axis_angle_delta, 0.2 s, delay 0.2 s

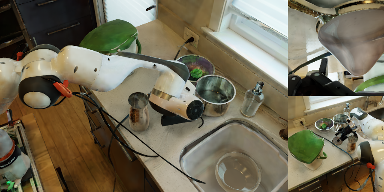R 688 -87 51, 14 80 -59, -96 25 12, 81. Camera 236 -734 907, 33 58 -74, 87 -50 -1

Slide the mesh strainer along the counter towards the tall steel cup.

position: 0.0 1.0 -1.2; rotation: -0.71 -0.34 -0.62 1.5; gripper: 5.0
